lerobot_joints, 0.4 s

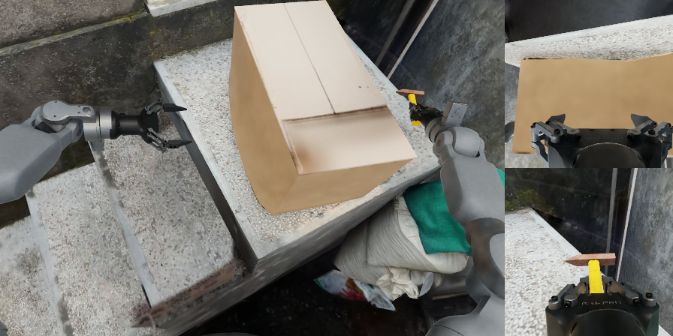R joints -162 -40 106 36 97 -16 -8, 805 -624 301, 86 -13 -50, -14 -99 1, 20. L joints 145 50 -73 -59 72 21 -64, 646 87 397, 16 -96 -24, 99 17 1, 102. Camera 145 -2 1103, 47 -9 -88, -5 -100 7
{"right_j1.pos": -162.3, "right_j2.pos": -40.4, "right_j3.pos": 106.4, "right_j4.pos": 35.8, "right_j5.pos": 97.3, "right_j6.pos": -16.1, "right_j7.pos": -8.2, "right_grip.pos": 20, "left_j1.pos": 144.7, "left_j2.pos": 50.3, "left_j3.pos": -72.5, "left_j4.pos": -58.5, "left_j5.pos": 72.3, "left_j6.pos": 21.1, "left_j7.pos": -64.5, "left_grip.pos": 100}

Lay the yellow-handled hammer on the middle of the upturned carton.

{"right_j1.pos": -159.0, "right_j2.pos": -39.0, "right_j3.pos": 106.3, "right_j4.pos": 38.3, "right_j5.pos": 96.8, "right_j6.pos": -18.6, "right_j7.pos": -7.4, "right_grip.pos": 0, "left_j1.pos": 144.7, "left_j2.pos": 50.3, "left_j3.pos": -72.5, "left_j4.pos": -58.5, "left_j5.pos": 72.3, "left_j6.pos": 21.1, "left_j7.pos": -64.5, "left_grip.pos": 100}
